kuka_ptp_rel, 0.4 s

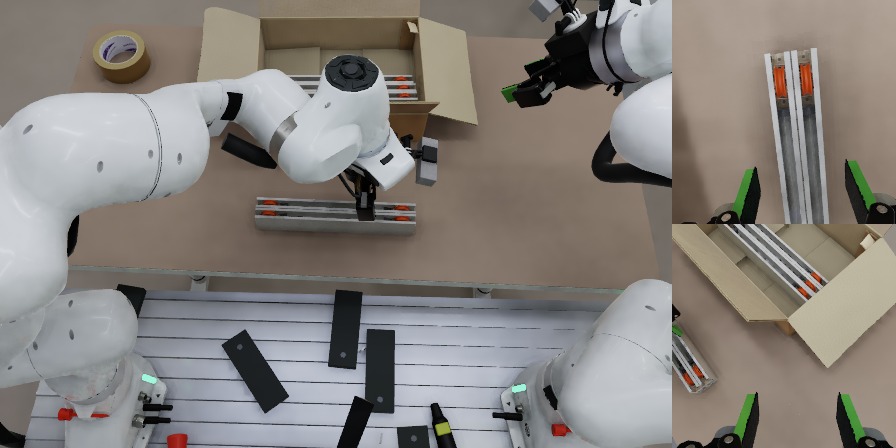R joints 54 -56 -36 -149 -19 132 -19, 415 -280 292, 37 44 -82, 76 -64 1, 61. L joints 16 -2 -71 -128 -7 134 42, 301 -51 101, -1 -11 -99, -100 1 0, 65. Camera -196 -9 1026, 43 1 -90, 4 -100 0

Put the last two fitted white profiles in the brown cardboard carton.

R: PTP_REL {A1 -0.10, A2 0.48, A3 0.20, A4 1.25, A5 0.26, A6 0.22, A7 0.84}
R: GRIP(60.2)
L: PTP_REL {A1 0.08, A2 0.09, A3 -0.06, A4 0.03, A5 0.13, A6 0.02, A7 -0.05}
L: GRIP(65.6)
